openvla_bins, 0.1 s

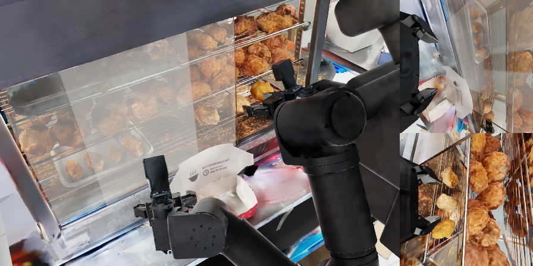R 164 -88 1082, -56 -12 82, 77 -44 46, 82. L -86 165 899, -9 -5 99, 98 -18 8, 107. Camera 851, -7 -78 -62

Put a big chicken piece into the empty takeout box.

124 126 137 130 128 129 209 128 128 128 128 128 128 255
